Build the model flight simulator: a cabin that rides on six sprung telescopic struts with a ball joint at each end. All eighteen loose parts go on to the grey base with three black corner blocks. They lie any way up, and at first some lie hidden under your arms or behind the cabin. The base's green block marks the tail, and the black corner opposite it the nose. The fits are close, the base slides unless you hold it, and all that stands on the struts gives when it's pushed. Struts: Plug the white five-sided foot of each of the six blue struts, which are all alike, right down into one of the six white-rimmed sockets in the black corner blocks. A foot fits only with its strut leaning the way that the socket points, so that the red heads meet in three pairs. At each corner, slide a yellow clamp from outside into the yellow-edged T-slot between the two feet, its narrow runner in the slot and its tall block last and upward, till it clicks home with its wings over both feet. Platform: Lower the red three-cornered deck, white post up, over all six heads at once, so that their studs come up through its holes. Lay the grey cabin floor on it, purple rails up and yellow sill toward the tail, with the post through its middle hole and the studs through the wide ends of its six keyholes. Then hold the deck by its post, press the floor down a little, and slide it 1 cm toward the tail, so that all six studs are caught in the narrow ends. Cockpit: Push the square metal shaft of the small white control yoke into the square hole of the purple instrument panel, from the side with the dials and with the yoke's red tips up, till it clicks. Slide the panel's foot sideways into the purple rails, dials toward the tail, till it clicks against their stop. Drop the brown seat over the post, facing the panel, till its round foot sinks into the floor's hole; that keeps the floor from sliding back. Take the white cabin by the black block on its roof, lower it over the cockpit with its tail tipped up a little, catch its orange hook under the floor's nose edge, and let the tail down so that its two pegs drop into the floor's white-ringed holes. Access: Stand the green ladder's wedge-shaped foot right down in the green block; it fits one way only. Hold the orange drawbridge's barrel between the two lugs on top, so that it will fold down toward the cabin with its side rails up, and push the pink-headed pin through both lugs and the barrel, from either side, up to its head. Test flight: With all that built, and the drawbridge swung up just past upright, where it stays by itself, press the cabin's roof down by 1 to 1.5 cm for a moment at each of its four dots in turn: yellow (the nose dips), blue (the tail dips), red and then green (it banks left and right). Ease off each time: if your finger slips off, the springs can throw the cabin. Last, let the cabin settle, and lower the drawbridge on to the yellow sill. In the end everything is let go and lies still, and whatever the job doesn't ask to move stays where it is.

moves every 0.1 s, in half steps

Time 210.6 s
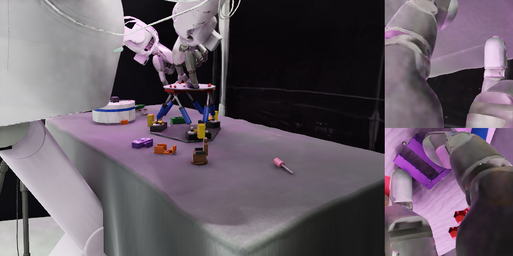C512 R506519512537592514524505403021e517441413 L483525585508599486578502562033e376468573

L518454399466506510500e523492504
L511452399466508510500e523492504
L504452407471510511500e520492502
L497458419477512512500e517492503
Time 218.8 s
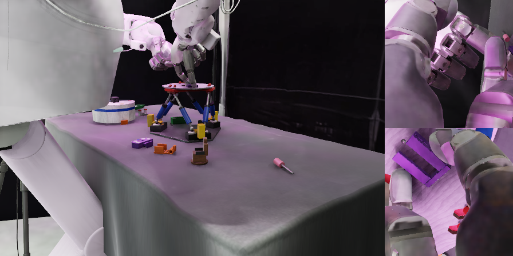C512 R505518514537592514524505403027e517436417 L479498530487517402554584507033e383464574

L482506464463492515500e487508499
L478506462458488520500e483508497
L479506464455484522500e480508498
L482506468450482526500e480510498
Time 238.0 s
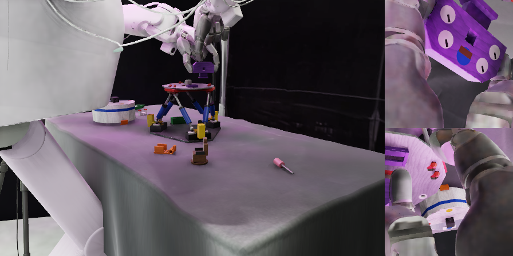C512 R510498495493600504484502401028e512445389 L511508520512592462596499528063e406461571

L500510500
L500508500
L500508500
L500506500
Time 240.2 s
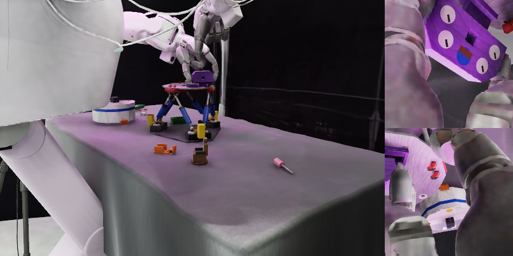C512 R510498495493600504484502401028e512445389 L510515519513591461596499529063e406464570

L494502499
L492502498
L496500500
L495500501
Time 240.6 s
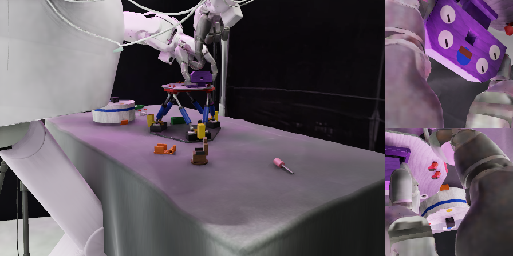C512 R510498495493600504484502401028e512445389 L509515519513591461596499529063e405464571

L493500500
L494502499
L494502499
L494500499
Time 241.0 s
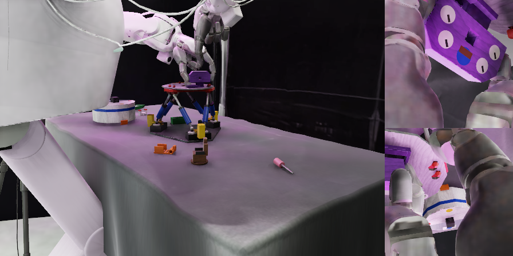C512 R510498495493600504484502401028e512445389 L508515518513591462596499529063e404464571

L494500499
L493502500
L496502500
hold
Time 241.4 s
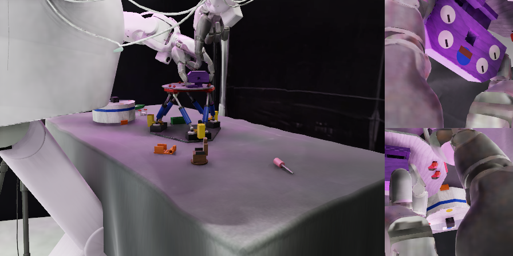C512 R510498495493600504484502401028e512445389 L507515518513591461596499529063e403464571

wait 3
L494500499
L488500497
L489500498
L491500499
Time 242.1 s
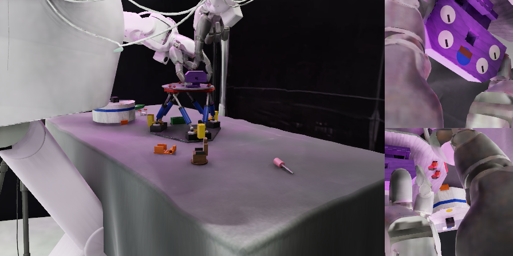C512 R510498495493600504484502401028e512445389 L505515518513591461596499529063e402464572

L489500498
L492500498
L494500499
L496500500
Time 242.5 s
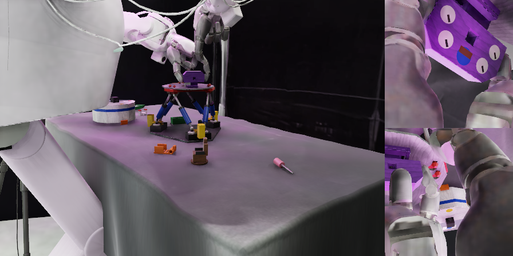C512 R510498495493600504484502401028e512445389 L503515517513591461596499529063e400464572

L496500500
L494500499
L494502499
L494500499
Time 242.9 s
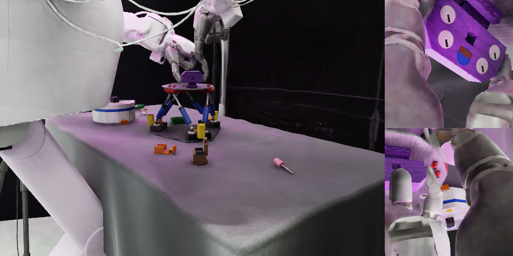C512 R510498495493600504484502401028e512445389 L502515517513591462596499529063e399464572

L492500498
L497500501
L505500503
L508500502
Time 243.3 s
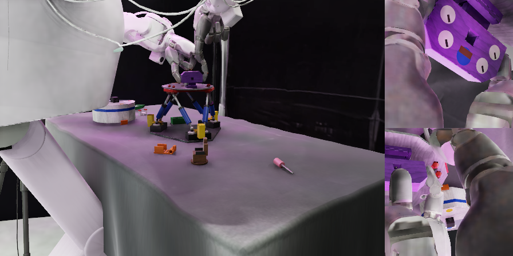C512 R510498495493600504484502401028e512445389 L502515517513591462596499529063e399464572

L506500501
hold
hold
hold
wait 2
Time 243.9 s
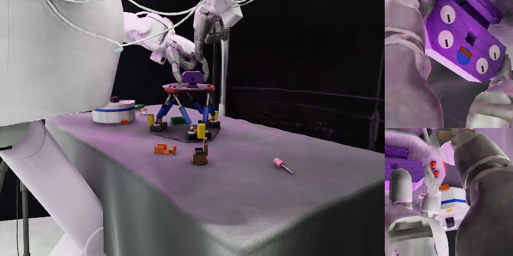C512 R510498495493600504484502401028e512445389 L503515517513592462596499529063e400464572

L501498498500500500514
L500498500500500500509
L500500500500500500513
L500500500500500500508
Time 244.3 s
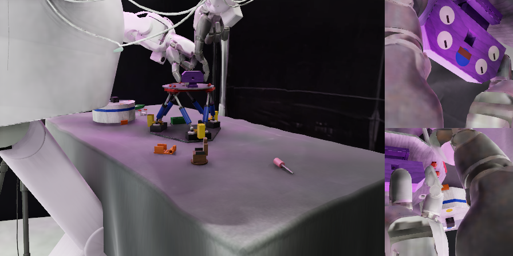C512 R510498495493600504484502401028e512445389 L503515517512592462596499529071e400464572

L499496502
L501494503
hold
hold
